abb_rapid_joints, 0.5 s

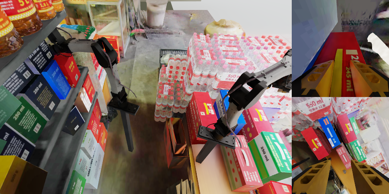R joints -44 79 92 -82 -8 -34, 220 -486 677, 36 -15 -92, -15 -98 10, 45. L joints 88 95 84 -11 -25 -9, -53 816 717, -39 86 -33, 91 41 -1, 35. Camera -547 -77 1250, 61 24 -75, 37 -93 0
T_ROB_R: MoveAbsJ [-43.8,78.9,92.3,-82.1,-8.1,-34.2], vmax, fine, tool0;
T_ROB_R: g_MoveTo 45.3;
T_ROB_L: MoveAbsJ [88.2,95.2,84.0,-10.7,-24.5,-9.1], vmax, fine, tool0;
T_ROB_L: g_MoveTo 35.5;

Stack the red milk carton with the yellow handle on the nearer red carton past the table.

T_ROB_R: MoveAbsJ [-41.3,83.3,91.4,-82.8,-8.7,-30.1], vmax, fine, tool0;
T_ROB_R: g_MoveTo 44.9;
T_ROB_L: MoveAbsJ [89.6,98.1,84.9,-12.1,-22.1,-8.7], vmax, fine, tool0;
T_ROB_L: g_MoveTo 36.2;
